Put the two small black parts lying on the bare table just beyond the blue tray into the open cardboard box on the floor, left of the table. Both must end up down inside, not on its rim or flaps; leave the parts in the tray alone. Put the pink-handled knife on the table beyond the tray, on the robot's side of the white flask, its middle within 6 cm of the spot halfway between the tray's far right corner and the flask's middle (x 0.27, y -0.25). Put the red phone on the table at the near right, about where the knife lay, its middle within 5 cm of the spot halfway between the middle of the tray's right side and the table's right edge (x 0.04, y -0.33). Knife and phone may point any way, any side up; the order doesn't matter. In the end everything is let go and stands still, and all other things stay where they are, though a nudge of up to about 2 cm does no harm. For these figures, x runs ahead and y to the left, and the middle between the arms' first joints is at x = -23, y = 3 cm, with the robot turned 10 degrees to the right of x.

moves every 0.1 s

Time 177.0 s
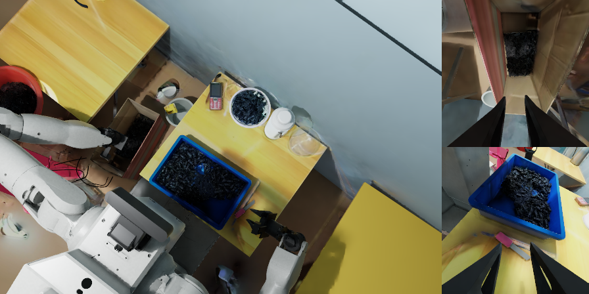C581 R532843232428556541531473591044e525814111 L385896317506599512412500548029e305765304

R501497508505471483500e563461518
R500499504502470477500e563454519
R500500503499469473500e560456524
R501499504498472474500e552463527
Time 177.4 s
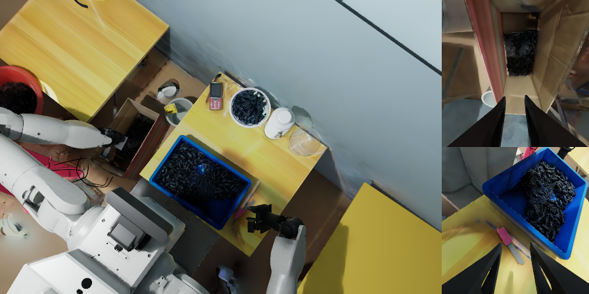C581 R530844234431571518492468595044e544803118 L385896317506599512412500548029e305765304

R502500504497474474500e543472529
R501506503496476476500e534482529
R500512503495478477500e526492530
R498517503496483482500e520495525
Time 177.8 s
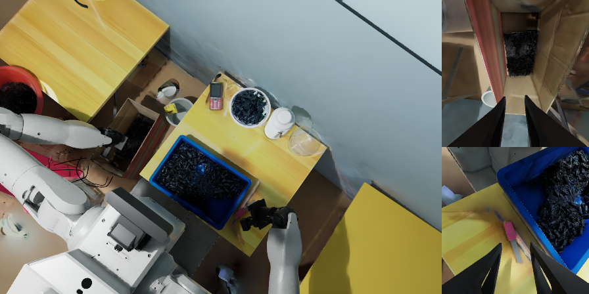C581 R529847234444583502469476592044e553798124 L385896317506599512412500548029e305765304

R497521504498487486500e514497520
R499515504499492492500e512494513
R501506504500497496500
R505498505
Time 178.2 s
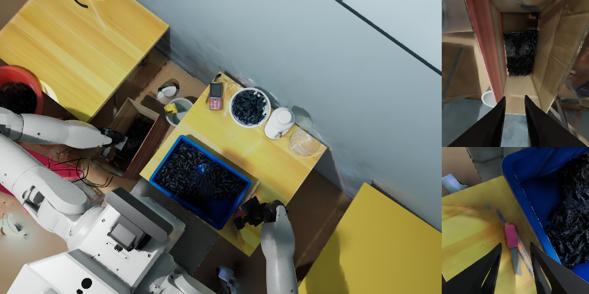C581 R526854234453588493455483588044e556797130 L385896317506599512412500548029e305765304

R504498503
hold
hold
R500502501
R501504500
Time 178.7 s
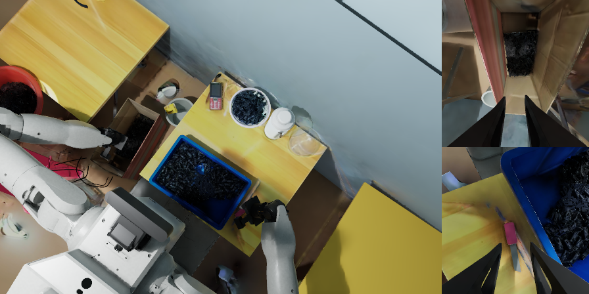C581 R527853235454589494455483588044e556797130 L385896317506599512412500548029e305765304

R500510499501501500492e503494499
R499515499501501500492e503494499
R500517496
R501514499
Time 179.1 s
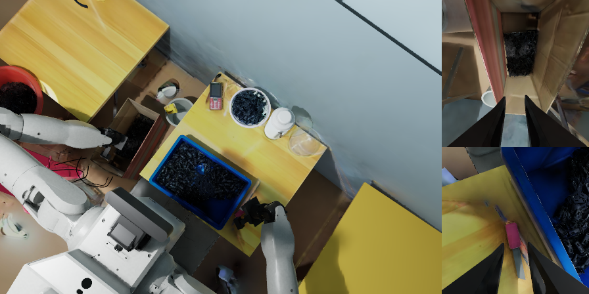C581 R527859234454589495456482588036e557796129 L385896317506599512412500548029e305765304

R498511500
R498508500
R496506500e502498502
R497504500e504496502
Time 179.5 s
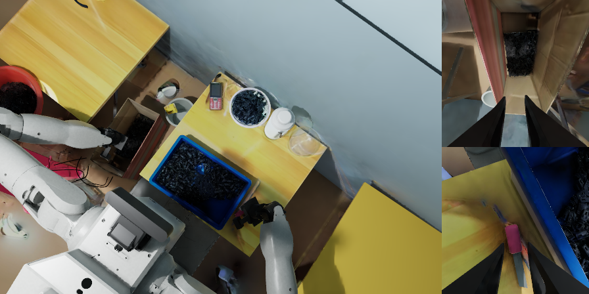C581 R526862234454589495456482588036e556797129 L385896317506599512412500548029e305765304

R501500501500500500486
R503499501500500500486
R502500500500500500492
hold
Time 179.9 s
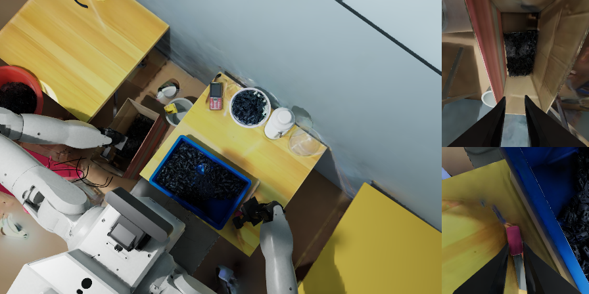C581 R526862234454589495456482588022e557796130 L385896317506599512412500548029e305765304

hold
hold
R500500500500500500486
R500500500500500500486
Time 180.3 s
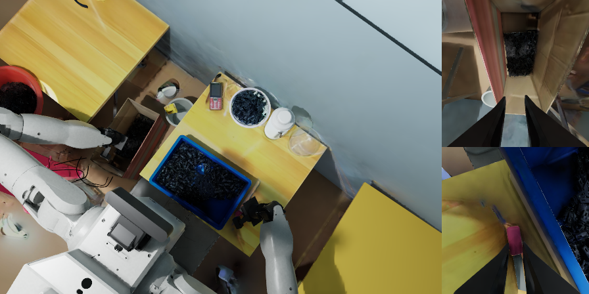C581 R526862234454589495456482588021e557796130 L385896317506599512412500548029e305765304

R500500500500500500488
R500500500500500500489
R500500500500500500489
R502493500
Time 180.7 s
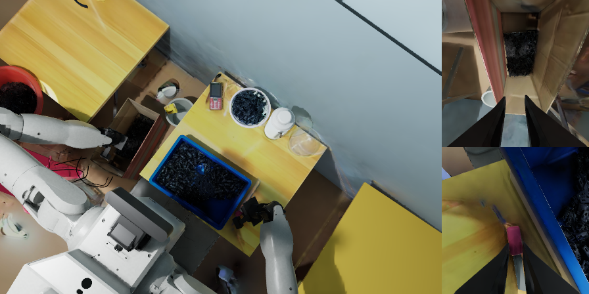C581 R526862234454589495457482588021e557796130 L385896317506599512412500548029e305765304

R503487500
R506477501
R509469502
R508472502
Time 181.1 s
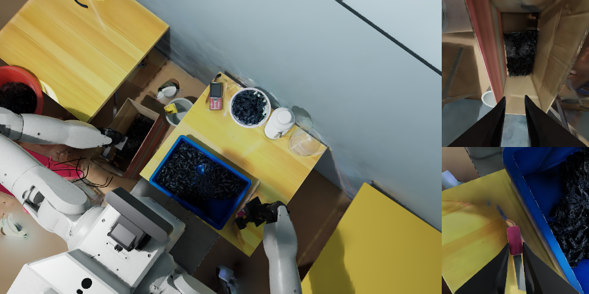C581 R529854234453588495457482588021e559792129 L385896317506599512412500548029e305765304

R507479501
R502490500
R499496500e504494502
Re503496502
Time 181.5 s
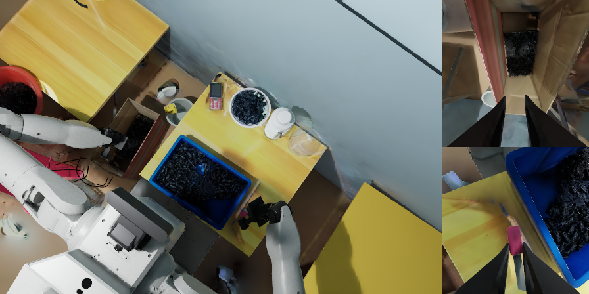C581 R530850235454589495456482588021e561789129 L385896317506599512412500548029e305765304

R500498501
hold
R499499501
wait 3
R501495506
R502491512500501500490
